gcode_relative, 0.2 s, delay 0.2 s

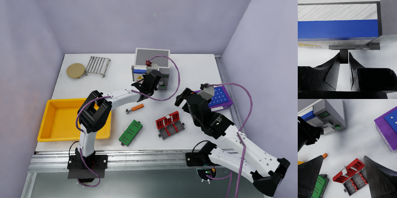R 242 -194 220, 90 0 -43, -19 -89 -41, 83. L 424 -34 113, 84 -13 -52, -14 -99 2, 17. Camera -168 7 956, 49 -2 -87, -3 -100 1

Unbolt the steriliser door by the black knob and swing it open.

T2 G91 G1 X-0.4 Y-1.1 Z0.0 A-0.1 B-0.2 C-0.2 S11.8
